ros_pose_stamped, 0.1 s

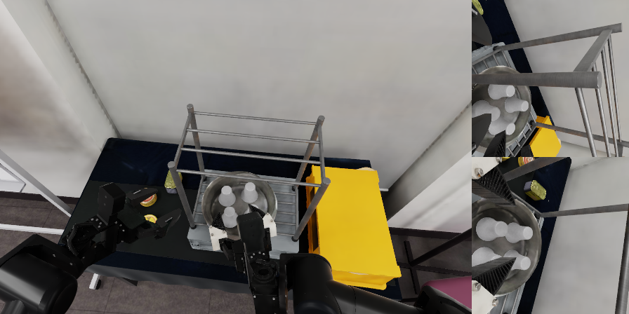R 476 45 314, 76 28 -58, 35 -94 0, 83. L 456 216 393, 74 -47 -47, -54 -84 0, 83. Camera 152 3 1051, 57 7 -82, 12 -99 0
right_pose: {position: {x: 0.4763, y: 0.0448, z: 0.3137}, orientation: {x: -0.875, y: -0.155, z: -0.451, w: 0.082}}
right_gripper: {position: 0.0826}
left_pose: {position: {x: 0.4555, y: 0.2156, z: 0.3931}, orientation: {x: 0.823, y: -0.239, z: 0.494, w: 0.144}}
left_gripper: {position: 0.0828}

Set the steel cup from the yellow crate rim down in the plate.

finished: true
